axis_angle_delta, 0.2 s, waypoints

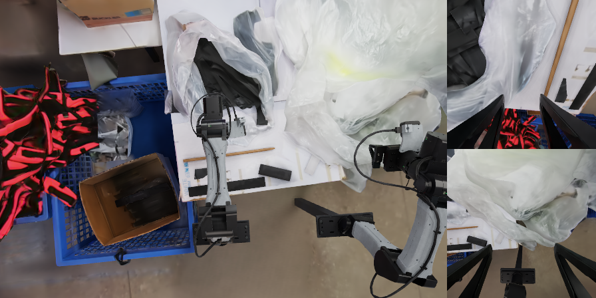R 274 -268 1062, 43 3 -90, 1 -100 -3, 98. L 361 230 869, 6 1 -100, -99 -16 -6, 55. Camera 258 215 2019, 4 -1 -100, -6 -100 1

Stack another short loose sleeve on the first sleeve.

right position: 0.0 0.0 0.0; rotation: 0.12 -0.94 -0.33 0.1; gripper: 9.8
left position: 4.4 -0.5 0.8; rotation: 0.12 -0.62 0.77 5.7; gripper: 5.5
